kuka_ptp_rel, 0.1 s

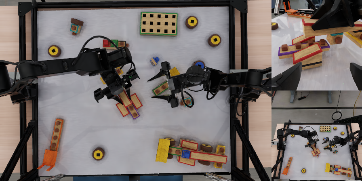R joints -12 99 19 61 -24 -9, 10 -77 73, -21 93 -30, 97 23 2, 63. L joints 16 113 70 -25 57 63, -33 32 90, -75 -42 -50, 49 -87 0, 31. Camera 0 -11 858, 0 0 -100, -1 -100 0

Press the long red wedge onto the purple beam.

R: PTP_REL {A1 -0.03, A2 -0.56, A3 0.26, A4 -1.25, A5 -0.06, A6 -0.49}
R: GRIP(61.9)
L: PTP_REL {A1 -0.02, A2 0.71, A3 -0.61, A4 1.31, A5 -0.01, A6 -0.03}
L: GRIP(0.0)
